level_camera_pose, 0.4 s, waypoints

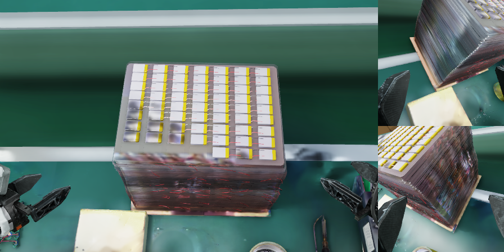R 238 672 299, -61 32 72, 78 39 49, 82. L -265 676 288, 60 37 71, 79 -38 -48, 82. Camera 925, -3 86 51, 100 3 0
R560668325439532572578539549082 L434669322560537571579462452082

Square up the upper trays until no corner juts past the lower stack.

R563671322443537573581539544082 L433669319560537571579461453082
